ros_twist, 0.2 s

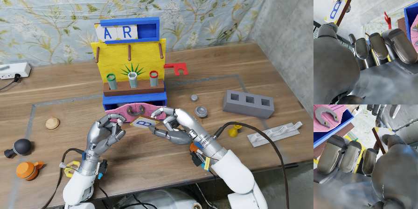R 406 -16 270, 20 96 -20, -98 20 -5, 6, tips -47 -152 231, -46 -166 231, -22 -139 139, -2 -145 133, 13 -153 127. L 426 64 249, -20 -88 44, 98 -20 5, 29, tips -53 150 218, -53 191 218, -21 150 135, -3 156 125, 14 163 110. Camera 108 26 793, 57 -12 -82, -20 -98 0

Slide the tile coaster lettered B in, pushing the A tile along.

right_twist: {linear: {x: 0.000, y: 0.000, z: 0.000}, angular: {x: 0.00, y: 0.00, z: 0.00}}
right_gripper: {position: 0.000}
right_thumb: {thumb_x: 0.000, thumb_y: 0.000, thumb_z: 0.000}
right_index: {index_x: 0.000, index_y: 0.000, index_z: 0.000}
right_middle: {middle_x: 0.000, middle_y: 0.000, middle_z: 0.000}
right_ring: {ring_x: 0.000, ring_y: 0.000, ring_z: 0.000}
right_little: {little_x: 0.000, little_y: 0.000, little_z: 0.000}
left_twist: {linear: {x: -0.002, y: -0.008, z: 0.004}, angular: {x: -0.01, y: -0.01, z: -0.01}}
left_gripper: {position: 0.032}
left_thumb: {thumb_x: 0.000, thumb_y: 0.000, thumb_z: 0.000}
left_index: {index_x: 0.000, index_y: 0.000, index_z: 0.000}
left_middle: {middle_x: 0.000, middle_y: 0.000, middle_z: 0.000}
left_ring: {ring_x: 0.000, ring_y: 0.000, ring_z: 0.000}
left_little: {little_x: 0.000, little_y: 0.000, little_z: 0.000}
